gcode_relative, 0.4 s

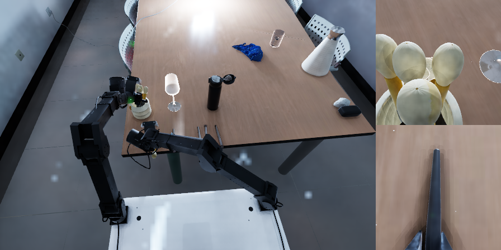R 341 169 12, 59 0 -80, 1 -100 1, 15. L 535 229 136, 66 -32 -68, -43 -90 2, 15. Camera -179 22 881, 57 -3 -82, -8 -100 -2

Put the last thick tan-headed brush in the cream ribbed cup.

T1 G91 G1 X0.7 Y-0.9 Z0.0 A-0.5 B0.0 C0.1 S0.0
T2 G91 G1 X0.1 Y0.7 Z0.7 A0.1 B-0.1 C0.1 S28.4
